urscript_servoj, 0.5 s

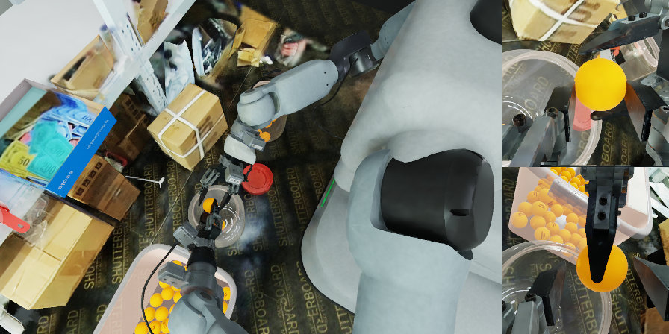R joints -37 74 -33 95 -21 -4 -42, 316 256 276, 3 85 -53, 76 33 57, 61. L joints 106 -25 -34 -99 -75 15 44, 315 256 278, 45 -79 -42, -41 -60 69, 37. Camera 114 382 1009, 20 -36 -91, -87 -49 0
servoj([-0.6459, 1.2902, -0.5817, 1.6584, -0.3684, -0.0727, -0.7417]) # right
rq_move(101) # right
servoj([1.8564, -0.4281, -0.6018, -1.7212, -1.3055, 0.2674, 0.7692]) # left
rq_move(161) # left

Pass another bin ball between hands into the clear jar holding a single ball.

servoj([-0.6459, 1.2897, -0.5819, 1.6615, -0.3684, -0.0784, -0.7426]) # right
rq_move(175) # right
servoj([1.8564, -0.4293, -0.6019, -1.7215, -1.3045, 0.2682, 0.7692]) # left
rq_move(174) # left
